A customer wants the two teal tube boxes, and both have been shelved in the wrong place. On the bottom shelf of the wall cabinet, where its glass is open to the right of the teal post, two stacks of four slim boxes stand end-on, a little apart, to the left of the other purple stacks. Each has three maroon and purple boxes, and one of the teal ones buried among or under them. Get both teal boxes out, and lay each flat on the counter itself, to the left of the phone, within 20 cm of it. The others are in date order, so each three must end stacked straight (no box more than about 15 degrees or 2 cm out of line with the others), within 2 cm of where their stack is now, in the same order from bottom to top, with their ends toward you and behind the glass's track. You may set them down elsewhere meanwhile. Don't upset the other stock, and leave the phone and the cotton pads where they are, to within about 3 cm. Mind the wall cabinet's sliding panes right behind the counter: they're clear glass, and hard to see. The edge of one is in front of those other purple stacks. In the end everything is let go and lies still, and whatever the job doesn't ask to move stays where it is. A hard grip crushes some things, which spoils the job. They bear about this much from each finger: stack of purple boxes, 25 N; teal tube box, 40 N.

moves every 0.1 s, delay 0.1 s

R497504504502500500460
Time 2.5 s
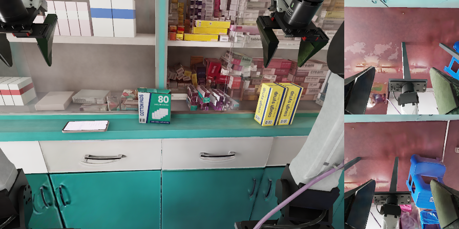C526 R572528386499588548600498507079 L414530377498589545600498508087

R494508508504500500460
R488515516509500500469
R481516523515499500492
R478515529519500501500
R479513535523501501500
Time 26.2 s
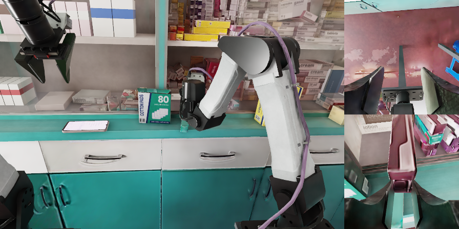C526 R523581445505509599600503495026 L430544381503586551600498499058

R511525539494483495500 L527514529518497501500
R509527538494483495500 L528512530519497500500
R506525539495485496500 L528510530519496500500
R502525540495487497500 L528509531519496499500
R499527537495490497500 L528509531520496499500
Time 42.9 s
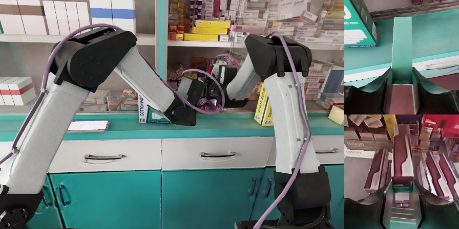C526 R541577469482508598598500518029 L514589423509537592599502489027

R504502480 L490491479
R505502468 L485479473502500498500
R507499457 L476470477504498496500
R507493455 L470468485506497495500
R507489454504499501500 L464475495505496495500
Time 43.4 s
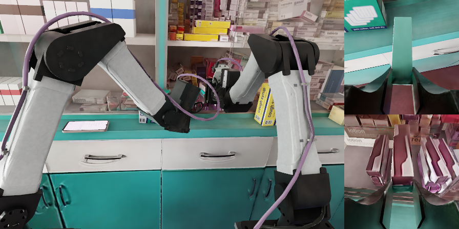C526 R543579458483512598598500518029 L506589412509540591599506488027

R508490453504499501500 L461482501505496495500
R508493453504499500500 L457485508504496496500
R509494453503500500500 L457485509504497496500
R503497455503501500500 L461483508505499496500
R497500456503503500500 L463482507505501496500
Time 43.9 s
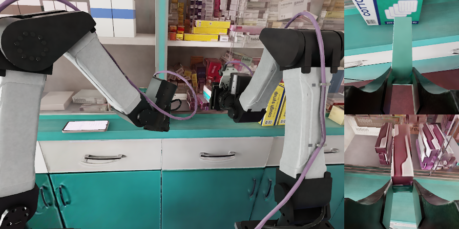C526 R545577441482510598598500518029 L487588410502540592600505496027

R483506466502506500500 L464483506505501496500
R471511474502509500500 L464484507505501497500
R466513483502512500500 L464485507505502497500
R471519487501516501500 L464486508505502498500
R477529489498518500500 L464486508505503498500
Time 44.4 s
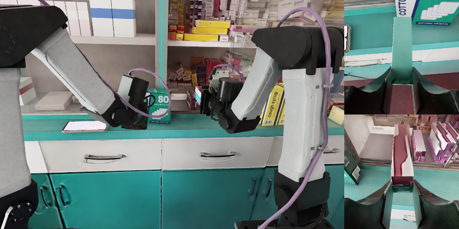C526 R530578432485506599599499515029 L468587410498540592600503501027

R478528492498519500500 L465486508505503498500
R476521495500519501500 L465486508505503498500
R476519495501520501500 L465487509505503498500
R483527494500518501500 L465488509505504498500
R490536493499516500500 L465488509505504499500
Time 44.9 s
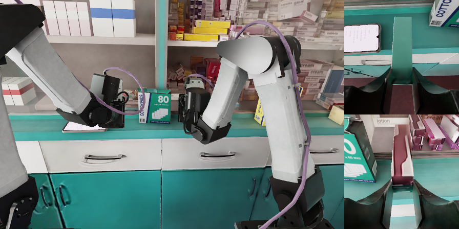C526 R514585430500505600600499500029 L450588411494541591600502505027

R503539494498513499500 L465488509506505499500
R509537495498509499500 L466487510506505499500
R510529495499507500500 L466488510506505499500
R507524495499505500500 L466487510506505500500
R505521496499503500500 L466488510507506500500
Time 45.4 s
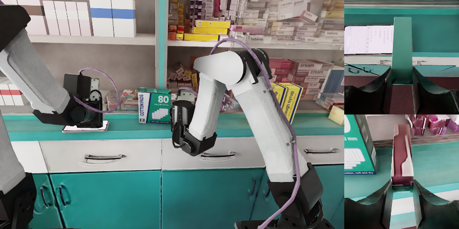C526 R514595430509506599600498491029 L432589412492542591600501509027

R504520495 L466489510506506500500
R504520495 L465492510506506501500
R504520495498502499500 L466494511505506501500
R504518495498502499500 L465496512505506501500
R505518494498502499500 L464496514504506501500
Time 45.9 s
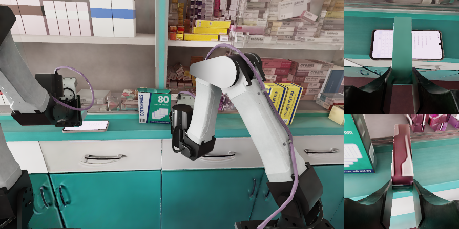C526 R514598430509505599600499491029 L414590412490541591599499511027

R505517494497502499500 L463491517506506502500
R505517494497502498500 L463487520507506502500
R505516494497502498500 L477488517506507502500
R505516494497502498500 L479489516506507502500
R505516494497502498500 L481491515505506502500
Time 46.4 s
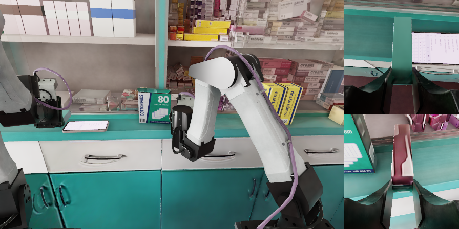C526 R514598430509504599600500491029 L400590414490541591599498512027

R505517494497502498500 L477492514505505502500
R504514494497502498500 L481492513504505502500
R503509495 L485493512504505502500
R501504497 L488493512504505502500
R502503497 L488495511503505502500
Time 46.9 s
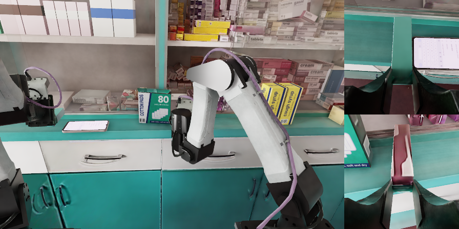C526 R515601429511506599599499489029 L393590415490539591599498512027

R502503498 L488495510503504502500
R501503498 L488494510503504502500
R501503498 L489495510503504502500
R501503498 L490496509503504502500
R501503498 L491497509502504501500
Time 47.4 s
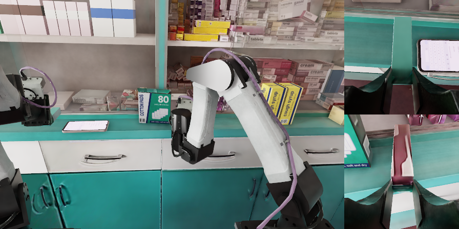C526 R515601429511506599599498489029 L389590416489539592599498512027

R501503498 L492496509502504501500
L494495510503504502500
L496496508502504501500
L497498507502504501500
L497497507502504501500
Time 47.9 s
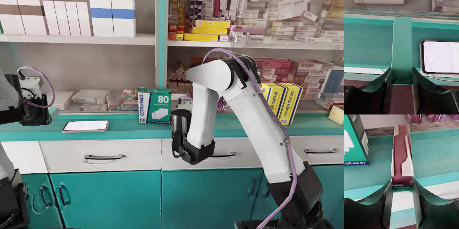C526 R515602428511507599599498489029 L388590416490538592599498512027

L497497507502504501500
L497497506502504501500
L499497505502503501500
L500497503
L500498502
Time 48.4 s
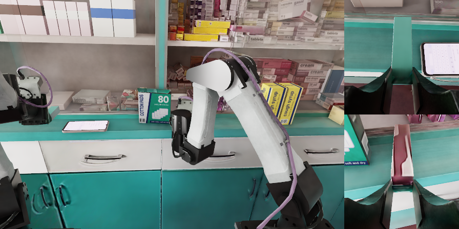C526 R515602428511507599599498489029 L388590418493537593600498509027

L499498502
L499498501
L499498501
L499498501
L499498501
hold
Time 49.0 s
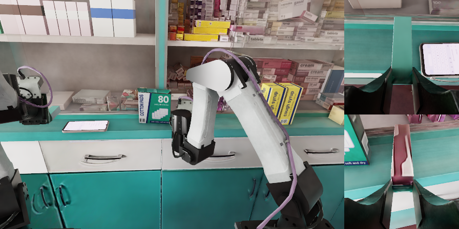C526 R515602428511507599599498489029 L388589418493536593600499508027

hold
hold
hold
R500500500500500500514
R500500500500500500511
R500500500500500500508
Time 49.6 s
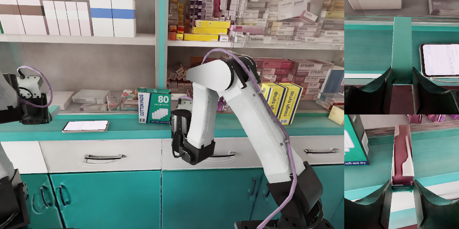C526 R515602428511507599599498489041 L388589418493536593600499508027

hold
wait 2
R500494500501500500500 L500506502
R500489500502500499500 L501511505
R500485500503500499500 L501518509
R499482501504500500500 L502520510
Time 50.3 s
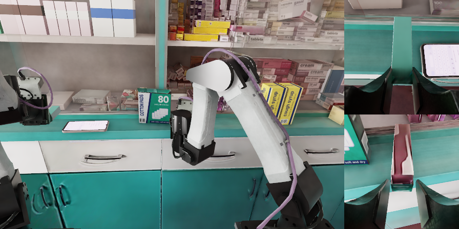C526 R515602428511507599599498489041 L387592419493537593600499508027

R499479501505500500500 L502517510
R499480502505500500500 L504508508
R499479502504500500500 L504505508
R499480503504500500500 L502504507
R500480503504500500500 L502508506
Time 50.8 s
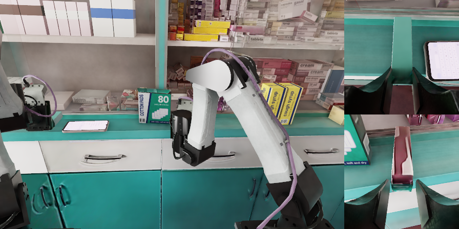C526 R515601427511505599599497489041 L387598422492536593600500508027

R499480503504500500500 L503508504
R499480503504500501500 L504508503
R499480503504500501500 L504507504
R499480503503500501500 L504506504
R499482503503500501500 L504506503
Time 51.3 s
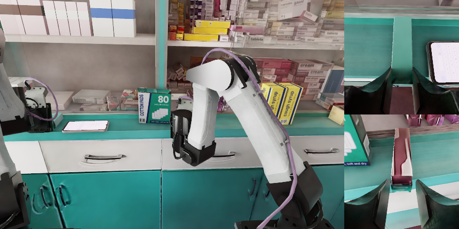C526 R515599428511504599599498489041 L387600422492536593600500508027

R499487502 L504505502
R500496501 L504504502
L504504502
L504503502
L505503501
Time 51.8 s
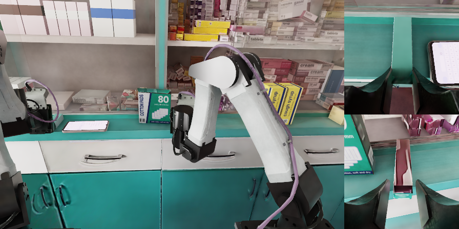C526 R515595428511501599599499489041 L386601423492536593600500509027

L505503501
L505503501
L504503500
L502503499
L501502499
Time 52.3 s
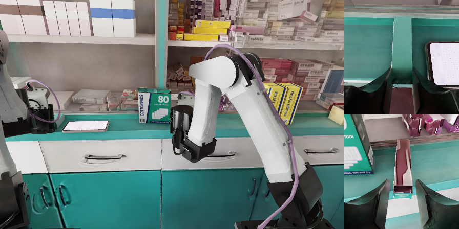C526 R515595428511501599599499489041 L388601423492536593600500508027

L500502499
hold
hold
hold
hold
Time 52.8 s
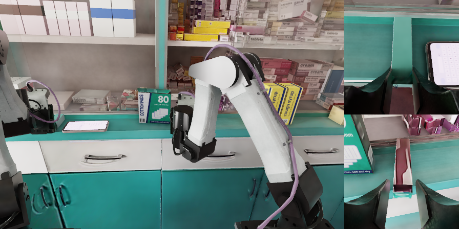C526 R515596428511502599599498489041 L388602423492536593600499509028

hold
R500500500500501500494 L501501499499501500517
R500500500500501500494 L501500499499501500517
R500500500500500500488 L501501499499501500513
R500499500501500500488
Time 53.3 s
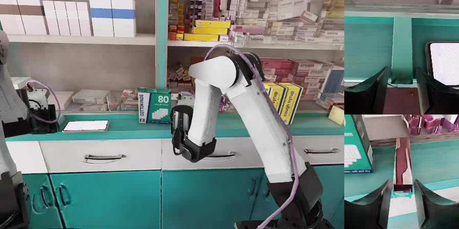C526 R515596428511502599599498489032 L388602423492536593600499509044

R500499500501500500488
R500499500501500500488
R500499500501500500488
R500499500501500500494
R500499500501500500494
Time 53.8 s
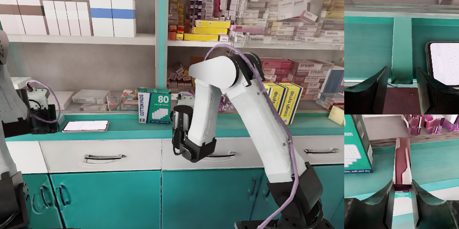C526 R515596428511502599599497489024 L388602423492536593600499509044

R500495500501500501494 L501496495
R500491500501500501504 L501491492
R500482500 L502481484
R500473500 L503469476
R501476499 L502470477
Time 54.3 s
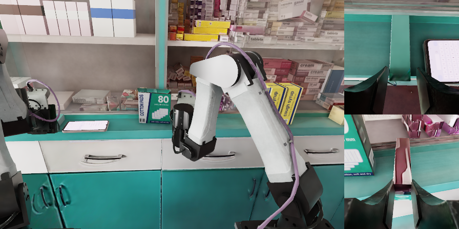C526 R515591429511500599599500489024 L389599421493537593600499508044

R501486499 L500478481
R502501497496500497500 L501493487
R503509497495500496500 L502503488
R502509497496500497500 L501502490
R502506497497500498500 L500499492
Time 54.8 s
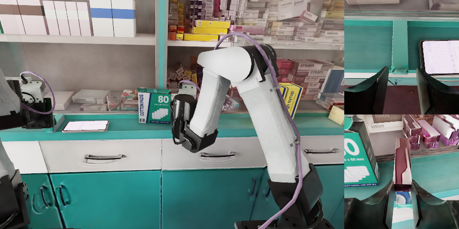C526 R515586429511499599599500489024 L389593418494536593600499507044

R502505498497500498500 L500498492
R502505498497500498500 L499498492
R501504498 L499497494
R501502499 L499497498
L500498499
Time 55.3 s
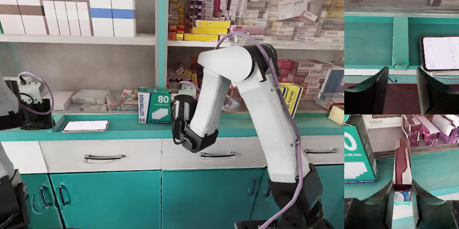C526 R515587428511502599599498489024 L389593416493537593600499508044

hold
hold
hold
hold
hold
R504498501 L503496497500499500514
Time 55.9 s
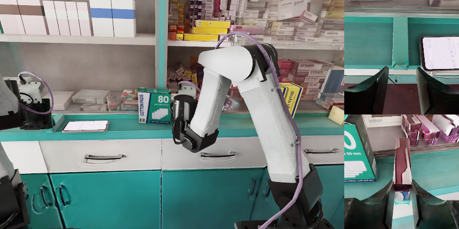C526 R515587428511502599599497489024 L389593416493537593600499507047

R508498501500498500500 L507492493500500500514
R518495503500495500500 L516485487501500500509
R526492506501492501500 L524481484
R533489509501489501500 L535486488
R532486510502486502500 L541493495499501500500
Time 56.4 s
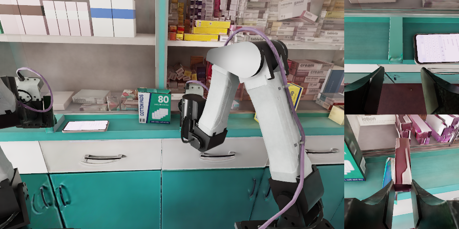C526 R525587428509504599599496491024 L395586410494534594600501506058

R529484510503483502500 L544502500
R526483510503482502500 L541506500497498498500
R524483509503481502500 L539506501498497498500
R523483509503480502500 L537502502499496498500
R517487517502481501500 L536501503500496498500
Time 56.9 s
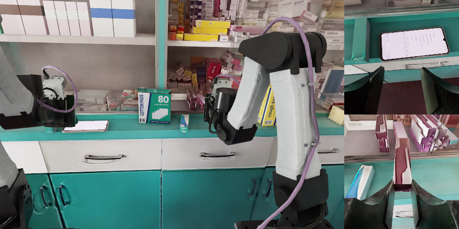C526 R544581432498503600600499502024 L415587410502537593600501498058

R510492524501481501500 L536499503500496498500
R494496535500484500500 L536499503501496499500
R484495544502487501500 L537498504501495499500
R480502548500491500500 L537499503501495499500
R482514546497493500500 L536498504501495499500
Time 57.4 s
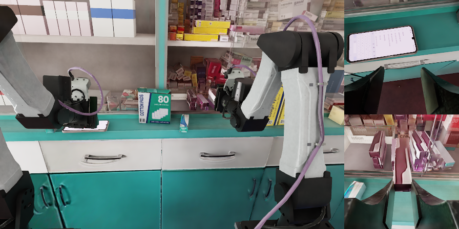C526 R548576445486499599599499514024 L434587410506538592600501493058

R485515545496495500500 L535498505502495498500
R485514546497496500500 L535498506502495498500
R486514543497496500500 L537498508501495498500
R486515540497497500500 L538498510501495499500
R487518531497497500500 L538499512501495499500
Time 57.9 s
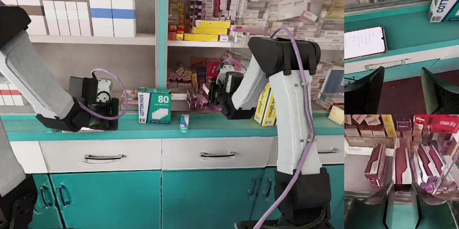C526 R545576462485500599599500515024 L451587410509537592599502489058

R488521525497497500500 L538501511501495499500
R489524517497497500500 L538503509500495499500
R489525513498497500500 L539503509500495499500
R490522509499497500500 L540502509500495499500
R490519507500497500500 L540503509500495499500
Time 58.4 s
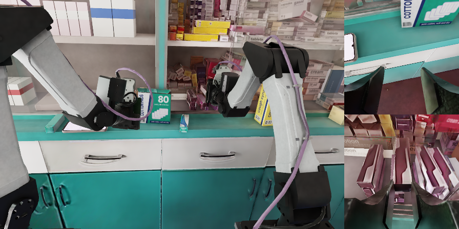C526 R544581467485504599599500515024 L469586411512536592599502486058

R491514506501497500500 L540506508499495499500
R491511507502497500500 L540508508499495499500
R491509507503497501500 L541510509499495499500
R491508507503497501500 L541512509500495500500
R491505507503497501500 L541514509500495500500
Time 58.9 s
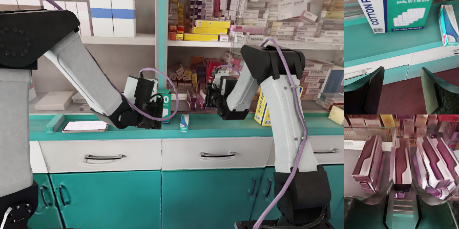C526 R544586467485506599599500515024 L487587413515536592599501484058

R491501507504497501500 L540516509500494500500
R491500507504497501500 L539517510499494500500
R491501507504497501500 L536517510499494500500
R491500507504497501500 L526516508499494500500
R491501505504497501500 L520517506499494500500
